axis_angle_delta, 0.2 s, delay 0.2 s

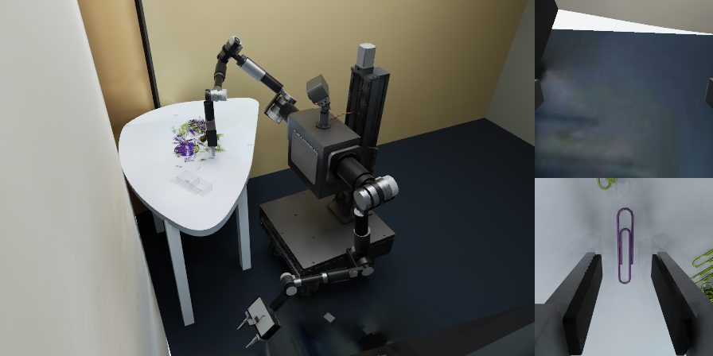R 501 -250 35, 0 0 -100, -28 -96 0, 24. L 633 399 -470, 73 -1 -68, 0 -100 2, 82. Base. Head -31 33. Camera 955 1304 1114, -34 -72 -61, -90 43 0

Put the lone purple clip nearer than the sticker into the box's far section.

right position: 0.1 0.0 -0.6; rotation: 0.32 -0.25 -0.91 0.5; gripper: 2.6
left position: 0.0 0.0 0.0
base: 0.0 0.0 0.0
head: 0.1 0.0
